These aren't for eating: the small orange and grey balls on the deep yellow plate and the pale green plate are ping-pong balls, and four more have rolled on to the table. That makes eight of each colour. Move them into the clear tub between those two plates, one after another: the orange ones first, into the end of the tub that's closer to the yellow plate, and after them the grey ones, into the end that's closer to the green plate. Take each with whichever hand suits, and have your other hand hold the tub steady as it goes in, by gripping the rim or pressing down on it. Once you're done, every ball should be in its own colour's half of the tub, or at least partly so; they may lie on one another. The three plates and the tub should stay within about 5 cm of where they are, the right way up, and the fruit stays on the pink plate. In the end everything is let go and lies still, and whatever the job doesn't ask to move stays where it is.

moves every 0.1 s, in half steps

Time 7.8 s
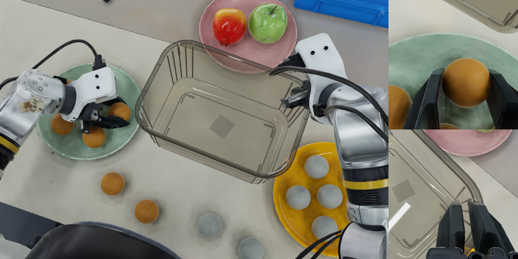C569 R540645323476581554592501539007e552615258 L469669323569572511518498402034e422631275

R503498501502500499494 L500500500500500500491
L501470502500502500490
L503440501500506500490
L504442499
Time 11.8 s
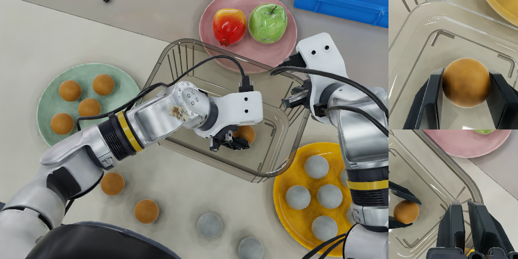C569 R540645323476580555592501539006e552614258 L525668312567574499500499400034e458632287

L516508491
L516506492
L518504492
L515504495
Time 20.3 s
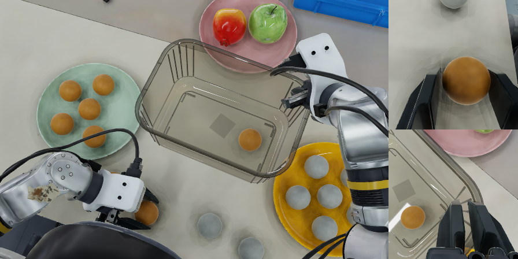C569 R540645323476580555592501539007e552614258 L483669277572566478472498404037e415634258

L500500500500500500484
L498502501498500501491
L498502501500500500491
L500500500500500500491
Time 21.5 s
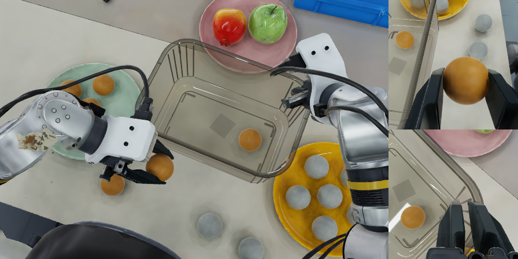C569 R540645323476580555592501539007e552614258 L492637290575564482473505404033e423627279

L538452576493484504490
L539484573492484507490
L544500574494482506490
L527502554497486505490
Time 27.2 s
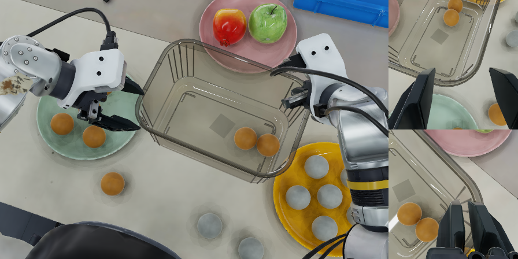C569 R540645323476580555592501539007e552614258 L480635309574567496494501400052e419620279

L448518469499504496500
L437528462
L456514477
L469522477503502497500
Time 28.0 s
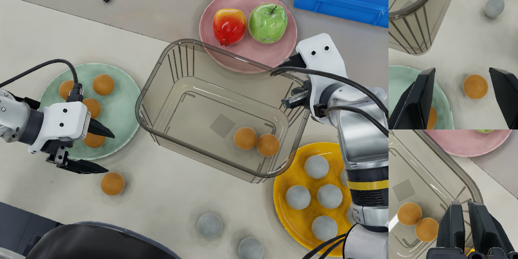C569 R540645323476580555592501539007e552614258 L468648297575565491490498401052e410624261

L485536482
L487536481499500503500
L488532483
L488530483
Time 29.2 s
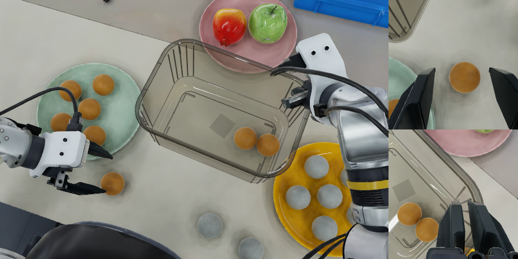C569 R540645323476580555592501539007e552614258 L465658292575566492489501401052e410627254

L492508494
L492508494
L492508494
L495506497
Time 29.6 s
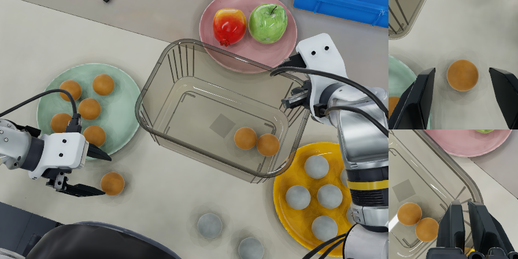C569 R540645323476580555592501539007e552614258 L465659291575566492490499401052e410627253

L496504499
hold
hold
hold
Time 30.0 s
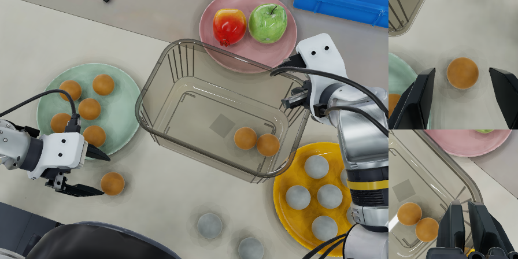C569 R540645323476580555592501539007e552614258 L464659291574566492490498400052e410627253

hold
L508516497
L513530496
L515536495
L512532498
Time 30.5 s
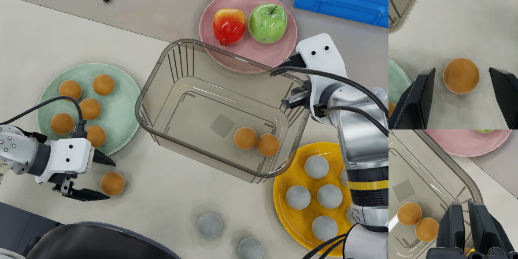C569 R540645323476580555592501539007e552614258 L466663290575566491490497401052e411629253

L510526499
L508520499
L508518499
L509516501
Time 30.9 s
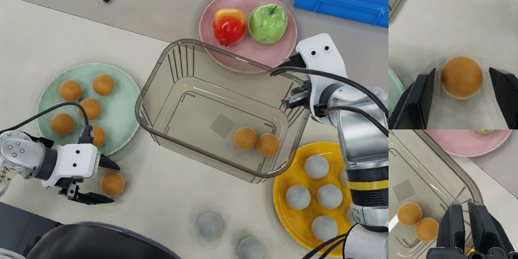C569 R540645323476580555592501539007e552614258 L467667290574566491490497401052e412630253

L509516501
L508516499
L506510500
L504504501
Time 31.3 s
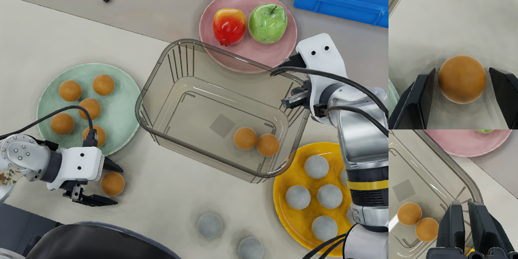C569 R540645323476580555592501539007e552614258 L468670289574566491490497401052e412632253

L503500503
L503500503
L503500501
hold
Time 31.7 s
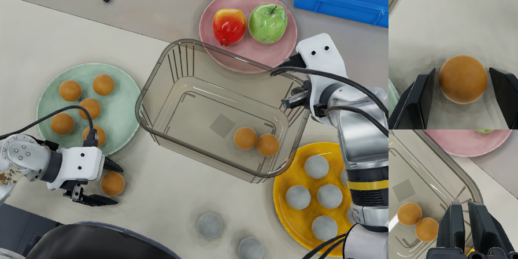C569 R540645323476580555592501539007e552614258 L468670289574566491490498401052e413632253

hold
hold
hold
L502498499500502500472
L502498499500502500472
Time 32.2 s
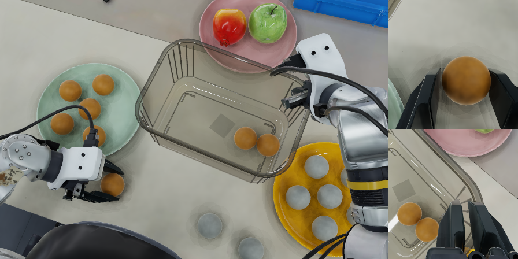C569 R540645323476580555592501539007e552614258 L469669290574566491490498401037e413632253

L500500500500502500484
L500500500501500502491
L498500501501500502491
L498500501500500500491
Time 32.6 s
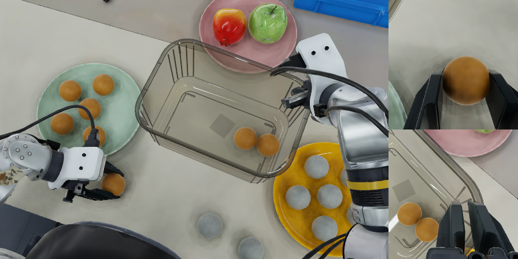C569 R540645323476580555592501539007e552614258 L469669290574566491489499401033e412631254

L503468501498502501490
L509434501499504503490
L518396511497506503490
L523378524496506501490
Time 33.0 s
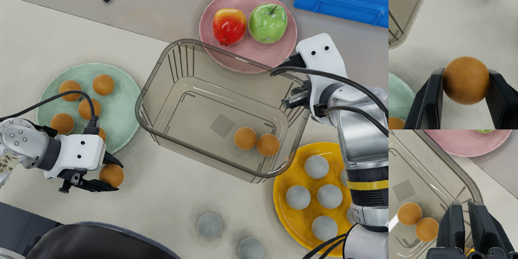C569 R540645323476580555592501539007e552614258 L470657292572568489486499401033e412627259

L527374535496502501490
L528378539
L544400551495496504490
L560420560496492506490
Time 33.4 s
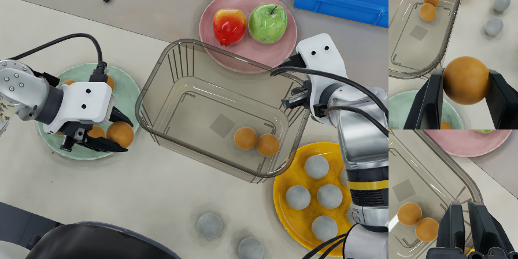C569 R540645323476580555592501539007e552614258 L478635301572569491484503401033e416619275

L565468556492490509490
L561508549489488510490
L558526548491488511490
L539520540497488509490
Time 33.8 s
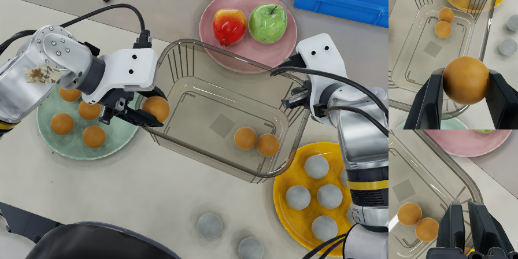C569 R540645323476580555592501539007e552614258 L490633308570571490487498401033e427616287

L539528535501490510490
L545538534501490510490
L561542537503490509490
L540532531503490509490
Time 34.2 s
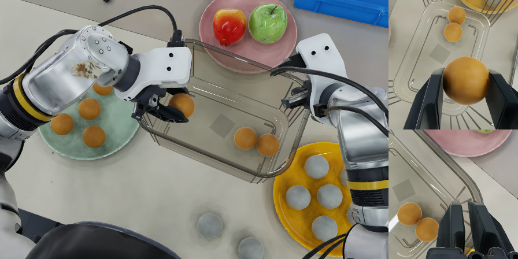C569 R540645323476580555592501539007e552614258 L499640313566574492491497400033e436618291

L536538526505490509490
L543544522505492509490
L555552520505494509490
L540536518506494506490
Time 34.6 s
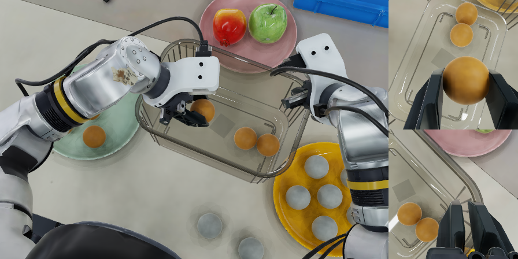C569 R540645323476580555592501539007e552614258 L507649314562578494494496400033e444621293

L537538515506494506490
L544544511506494506490
L555554507507496508490
L538536513508494506490
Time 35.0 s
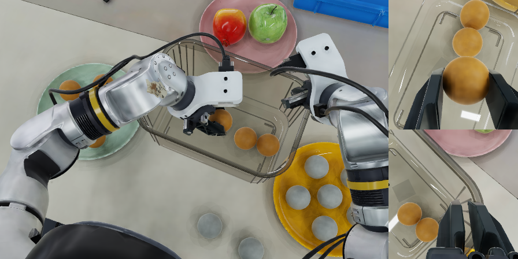C569 R540645323476580555592501539007e552614258 L514658314559581495497497400033e451625292

L527532510508496504490
L525532504507498502490
L519524500
L521520499
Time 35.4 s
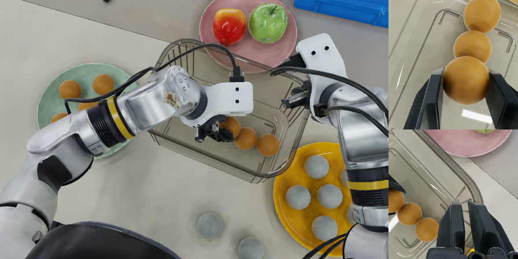C569 R540645323476580555592501539007e552614258 L518664314558582498498498400033e455627291

L521518499
L522520497
L520516497
L522510495
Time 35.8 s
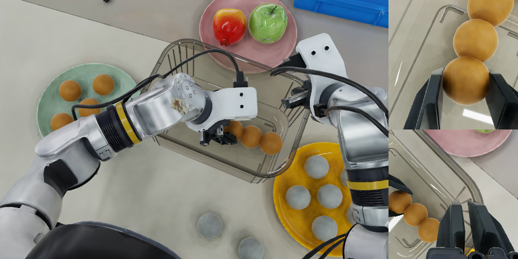C569 R540645323476580555592501539007e552614258 L519669315556583500501500400033e458629290

L525502492502502499490
L530498488
L533496485
R494500502 L532498483
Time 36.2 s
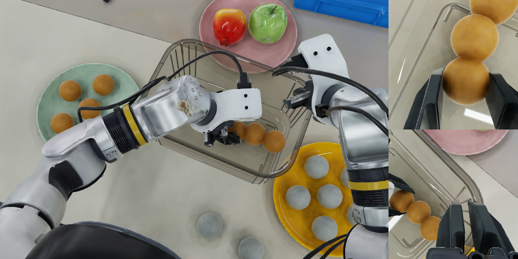C569 R541646323477581555593501538007e552614258 L521670315555583502503501400033e459629289

R492500503 L528498482501506497490
R492498503 L527494480501508497490
R492498503 L525494479501508496490
R494498502 L525492479499508496490
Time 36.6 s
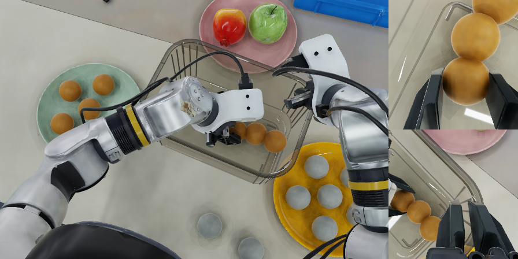C569 R542646323478581555593500537007e552614258 L521671315555584503504501400033e460629289

R496498501 L525492479499510496490
R496498501 L525492479499510496490
R496498501 L525492479498510494490
L524492477500510494490
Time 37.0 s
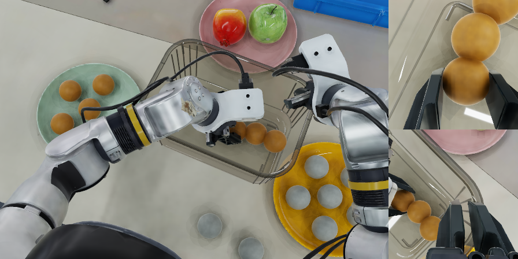C569 R542646323478581555593500537007e552614258 L521671315554584503504501400033e461629289

L524492477500510494490
L524492477500510494490
L524492477498510494490
L524492477498510494490
L524492477498508494490
L524492477498510494490
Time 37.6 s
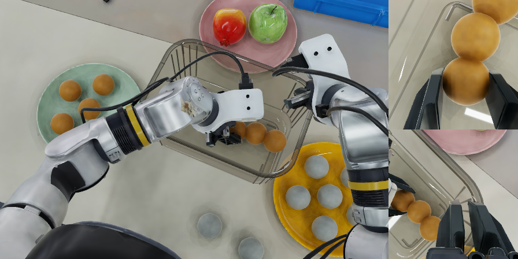C569 R542646323478581555593500537007e552614258 L521671316554584503504502400033e461629289

L524492477498510494519
L524492477498510494519
L521492480499508496513
R516506492495508497494 L504496501
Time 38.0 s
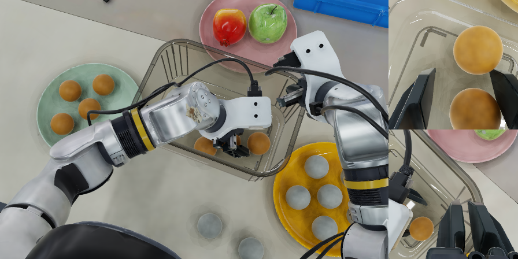C569 R538645324474579556591501541006e552614258 L525670311557582498498499400051e462629288

R516506492495508497494 L500496506
R515506495496506499494 L500496506
R512504498 L500496506
R508502499 L489472506
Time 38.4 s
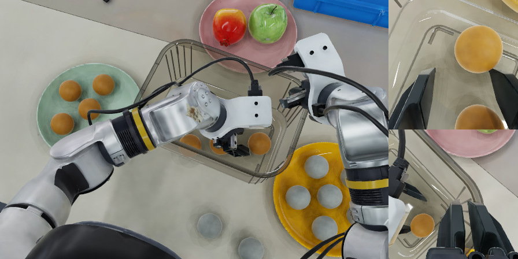C569 R539645323475580554592502539006e552614258 L525669312557582500499501400051e461629289

R504500501 L480448503
R504500501 L465430503499500496500
R504500501 L458428506497500492500
R504500501 L441418511496500489500
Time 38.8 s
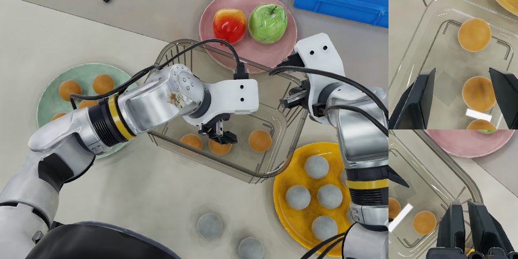C569 R539645323475580554592502539006e552614258 L517659315558582501500502400051e454625292

R504500501 L428410518497498486500
R504500501 L418406515497498484500
L414410514497496484500
L419428510497496486500
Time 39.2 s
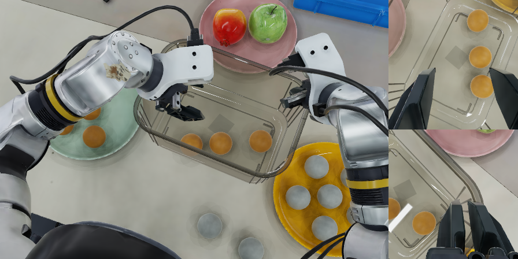C569 R540645323475580554592502539006e552614258 L502643319563578503503502400051e441619292

L430442504497496486500
L434452505497496486500
L456466506499498490500
L451478506499496492500
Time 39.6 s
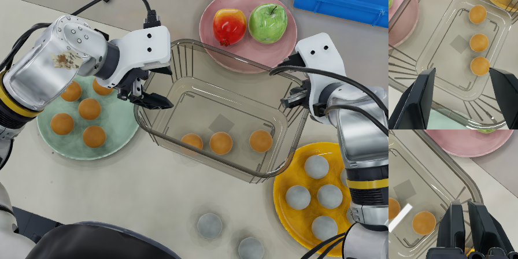C569 R540645323475580554592502539006e552614258 L491636320567574504506501400051e431616289

L439486506497494491500
L419484510499492490500
L448484507499496492500
L448494509501494491500
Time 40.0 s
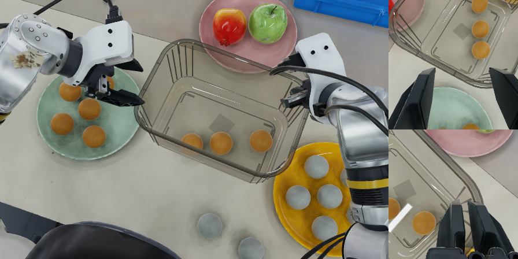C569 R540645323476580554592502539006e552614258 L480635320569572506509499400051e423616284

L439510508499492492500
L419520510499488492500
L448504509502494493500
L449510506502494493500
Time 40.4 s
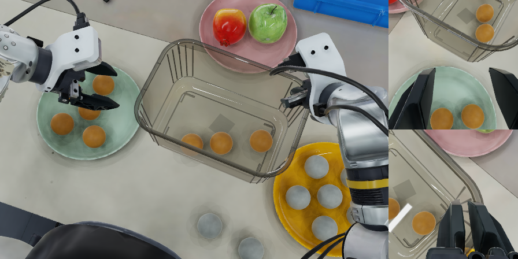C569 R540645323476580554592502539006e552614258 L470639321571570508513498401051e417618278

L440522503503492495500
L425536502501488496500
L449516506503492495500
L449518504503490497500
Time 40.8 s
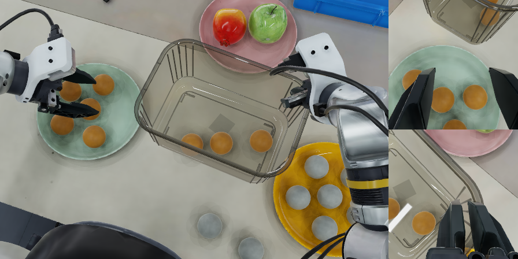C569 R540645323476580554592502539006e552614258 L460645320572568510518496402051e414620272

L439530501501490497500
L431540496501488497500
L448526501503490497500e485498473
L455522498504492499500e489494478
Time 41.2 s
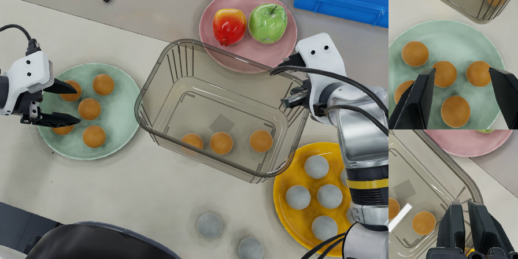C569 R540645323476580554592502539006e552614258 L451651319572568514523496403051e412621267

L461520498501492497500
L463524496499492498500
L467518496501494497500
L470514497
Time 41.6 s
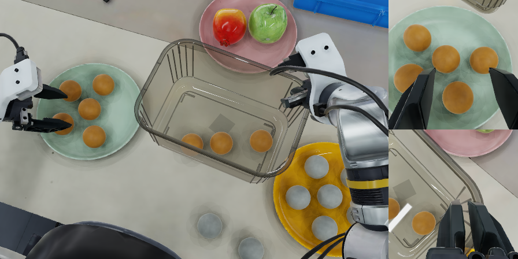C569 R540645323476580554592502539006e552614258 L447655319573566516525496403051e411622265

L473512496501496502500
L473512496499494503500
L475512496499494503500
L476512497
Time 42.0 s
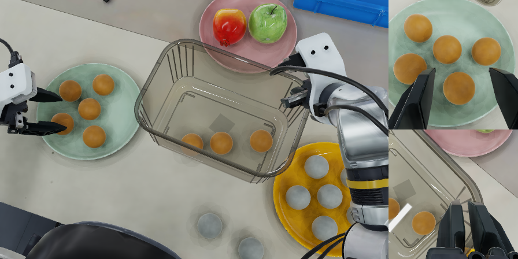C569 R540645323476580554592502539006e552614258 L444657318573566518527496404051e411623264

L475512496500496500500
L479510494
L484506495e494488494
L489502497e492486496
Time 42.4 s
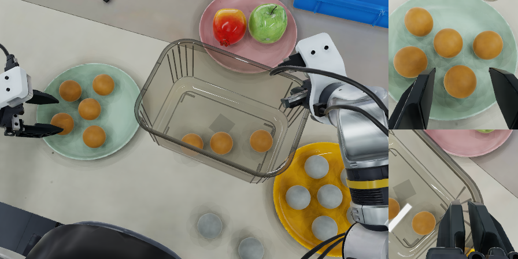C569 R540645323476580554592502539006e552614258 L442658318573566518527497404051e411623263

L491502497
L491504497
L489502499
L492500501
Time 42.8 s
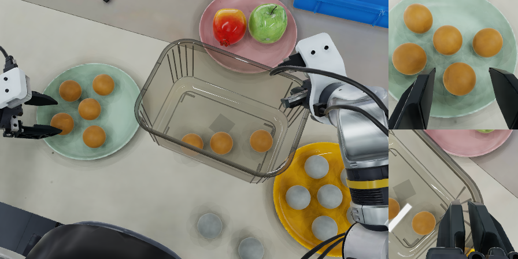C569 R540645323476580554592502539006e552614258 L442658318573566518528496404051e410622263

L496498499
hold
hold
hold
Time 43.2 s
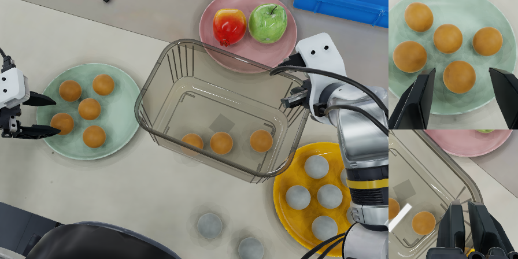C569 R540645323476580554592502539006e552614258 L441658317573566518528496404051e410622263

hold
L507518502
L511530503
L511538503
L508536499
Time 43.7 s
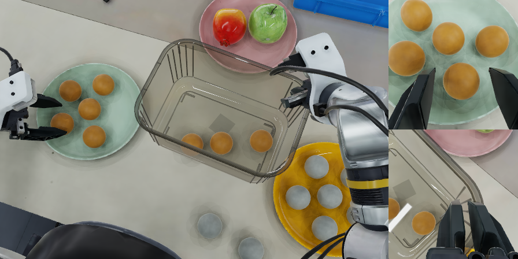C569 R540645323476580554592502539006e552614258 L443662318573566519528496404051e411624263

L506532500
L506526500
L506524500
L506522500499500504500
